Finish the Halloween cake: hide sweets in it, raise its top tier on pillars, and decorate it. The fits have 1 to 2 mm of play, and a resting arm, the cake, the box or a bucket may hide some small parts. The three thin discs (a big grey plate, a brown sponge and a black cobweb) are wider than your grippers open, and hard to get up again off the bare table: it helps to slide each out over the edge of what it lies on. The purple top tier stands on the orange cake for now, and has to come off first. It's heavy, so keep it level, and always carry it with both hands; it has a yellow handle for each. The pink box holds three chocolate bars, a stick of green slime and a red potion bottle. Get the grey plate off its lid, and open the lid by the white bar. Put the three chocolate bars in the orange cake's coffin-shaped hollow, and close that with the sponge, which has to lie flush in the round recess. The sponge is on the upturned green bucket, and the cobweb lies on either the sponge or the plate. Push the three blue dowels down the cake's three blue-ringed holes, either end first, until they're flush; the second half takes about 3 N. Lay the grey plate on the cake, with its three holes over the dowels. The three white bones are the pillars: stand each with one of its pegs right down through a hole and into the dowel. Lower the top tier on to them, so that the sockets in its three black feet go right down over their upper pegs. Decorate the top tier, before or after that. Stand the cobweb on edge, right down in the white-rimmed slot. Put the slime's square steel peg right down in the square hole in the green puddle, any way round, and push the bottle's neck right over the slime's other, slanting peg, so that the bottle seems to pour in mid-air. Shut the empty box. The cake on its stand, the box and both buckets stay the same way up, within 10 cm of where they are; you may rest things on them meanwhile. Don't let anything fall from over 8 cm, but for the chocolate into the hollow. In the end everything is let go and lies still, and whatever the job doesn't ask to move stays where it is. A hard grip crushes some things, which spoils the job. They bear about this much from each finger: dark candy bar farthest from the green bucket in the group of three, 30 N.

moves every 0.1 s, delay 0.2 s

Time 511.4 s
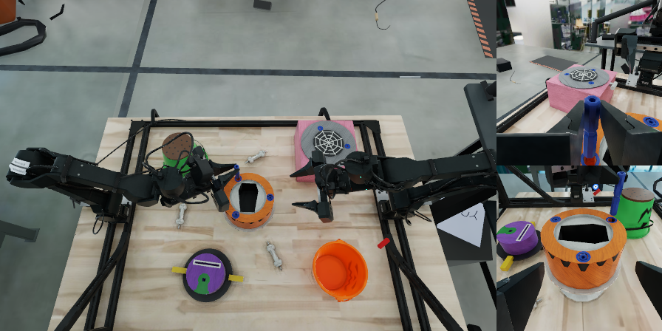C564 R530673315410544501501500600079 L492668329588516546546501411013

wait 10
L500503500
L501506499
L501509499
L500508499
L500508500
L500507500
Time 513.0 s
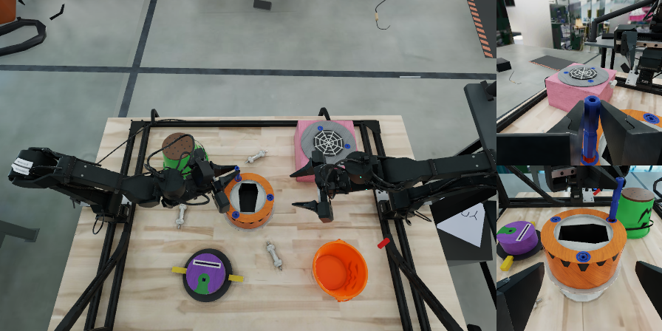C564 R530673315410544501501500600079 L492670329588516545546500411013

L500508500
L500507499
L500506499
L500506500
L500505500
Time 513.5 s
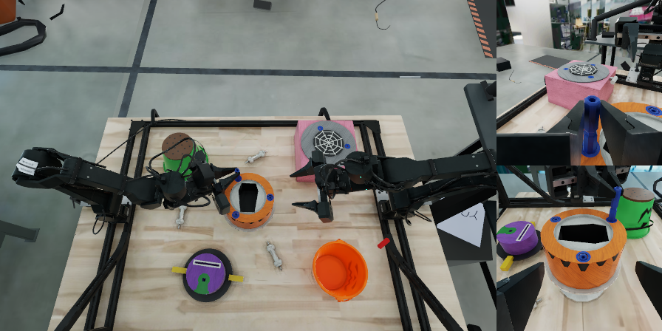C564 R530673315410544501501500600079 L492674329588516545546500411013

L500505500
L500504500
L500504500
L500504500
L500505499
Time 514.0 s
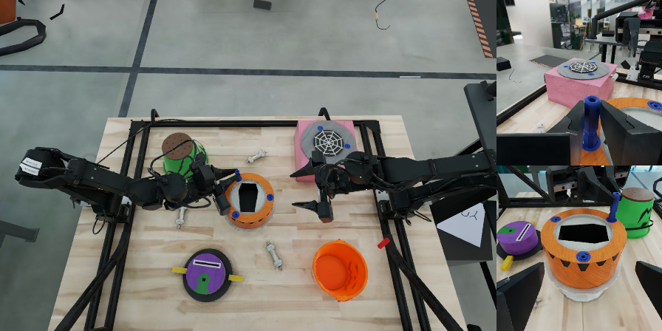C564 R530673315410544501501500600079 L492676329588516545546500411013

L500506500
L500504500
L500505500
L500505500
L500503500
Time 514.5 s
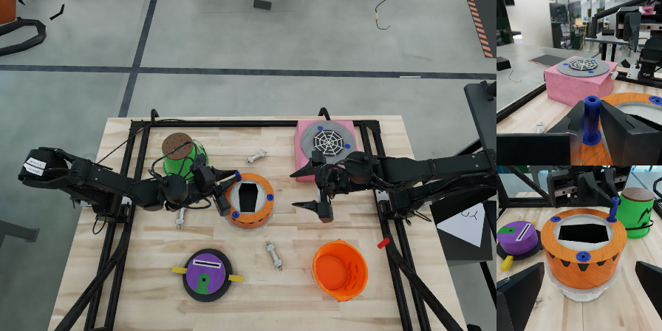C564 R530673315410544501501500600079 L492678329588516545546500411013

L500502500
hold
hold
hold
hold
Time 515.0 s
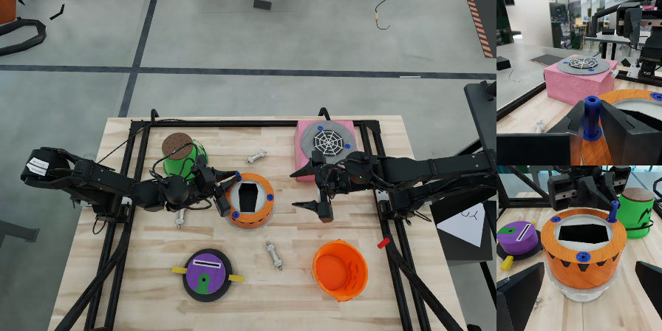C564 R530673315410544501501500600079 L492679329588516545546500411013

L500500500500500500514
L500499500500500499514
L500500499500500500512
hold
hold
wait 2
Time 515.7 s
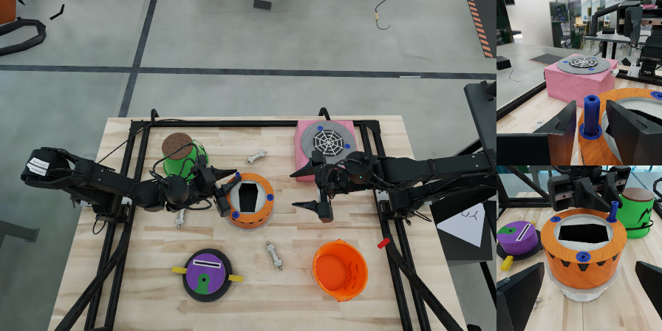C564 R530673315410544501501500600079 L492679329588516545546501411025

L500497500497500506500
L500493501494500512500
L501493500492500515500
L500495499492500515500
L500492499492501514500
L500493500492501515500
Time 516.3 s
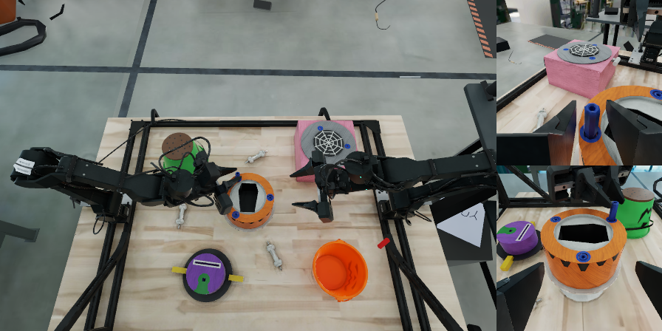C564 R530673315410544501501500600079 L492676328583535543546500411025

L500493499492501515500
L499494500493500515500
L499497499496500509475
L500500499498500504475
L501501499500500501486
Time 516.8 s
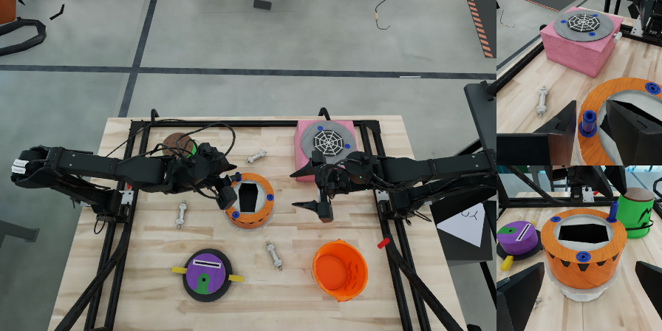C564 R530673315410544501501500600079 L492673329572559538546500411015

hold
hold
hold
L500506500
L500511500
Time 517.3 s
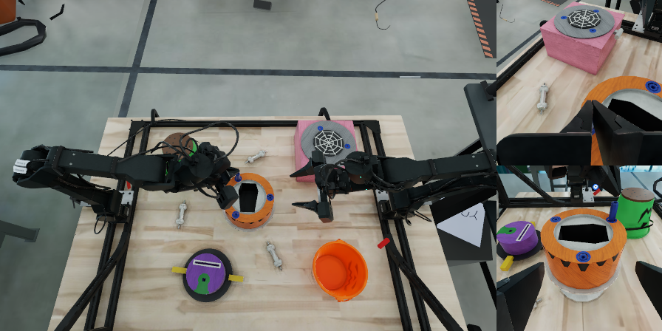C564 R530673315410544501501500600079 L492673328571559538546500411000

L500508500
L499507500
L499509501500501501500
L499512500
L498512500499500502500
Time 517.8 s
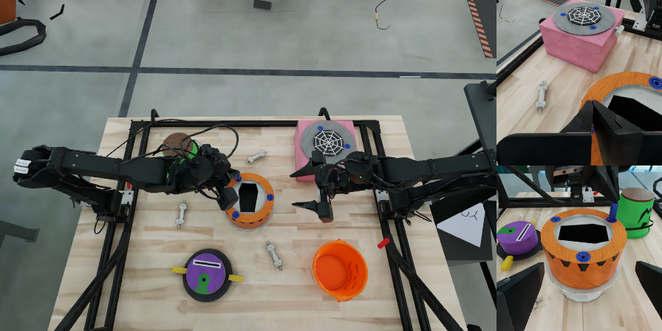C564 R530673315410544501501500600079 L492676328572558538546500411000

L498511500
L499508500
L499509499
L500509500
L500507500
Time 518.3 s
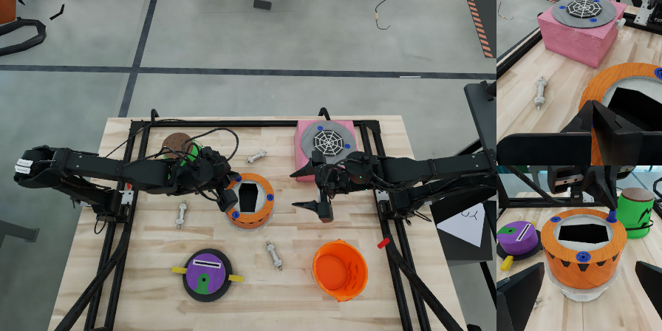C564 R530673315410544501501500600079 L492680328571559537546500411000

L499507500
L499506500
L500505500
L500505500500500501500
L500507499
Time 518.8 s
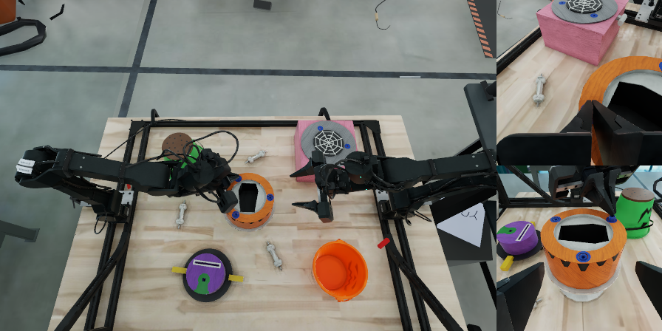C564 R530673315410544501501500600079 L492683328571560537546500411000

L499508500
L499507500
L500505500
L500506500
L499507500
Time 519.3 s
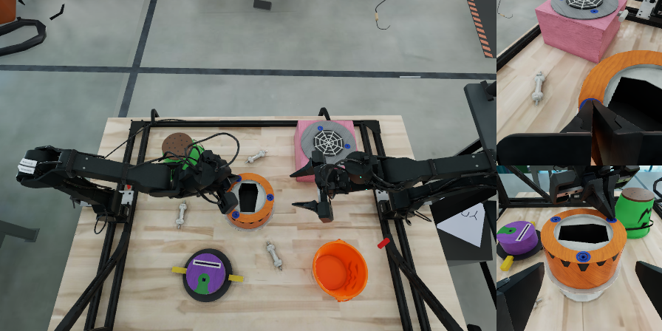C564 R530673315410544501501500600079 L492685328571560537546500411000

L499506499
L499505500
L499505500
L498506500
L498506500
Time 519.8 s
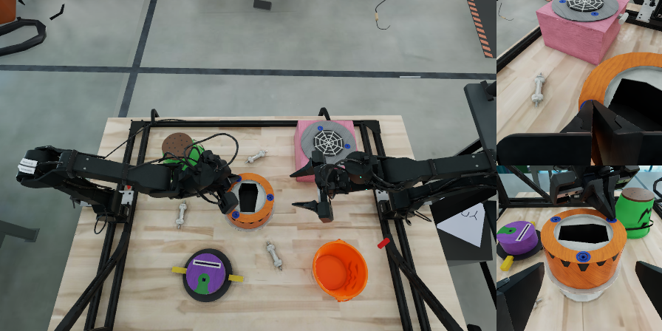C564 R530673315410544501501500600079 L492685329572558538546500411000

L499506499
L498506500
L498506499
L498506500
L499505500
L499505499
L499505499
L499505500
L498505500
L499505499
R504500504500500498460 L497500500500501504500
R508501507500500495460 L495494502500501504500
R510500509500500494463 L494489502500502504500
R509501509500500494483 L494488502500501503500
R509501509500500494494 L495486502499501502500
R509501509500500493500 L495486502499502502500
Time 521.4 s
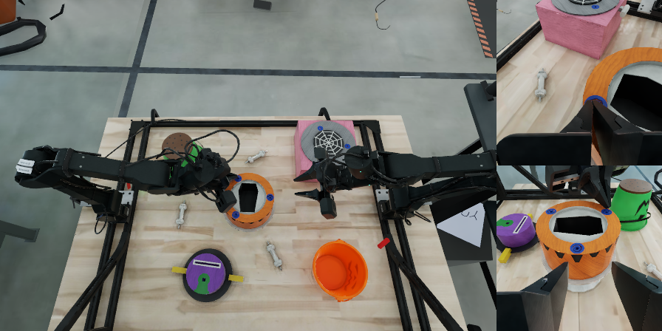C564 R534674319414551502501499600031 L490682329569563536545502410000

R510502509500500493500 L492491504499502503530
R510502510500500494500 L488498506499502505530
R510503510500500495500 L487500507499502505523
R511503510500500495500 L487500506499503505505
R511503510499500494500 L487500506500503505500
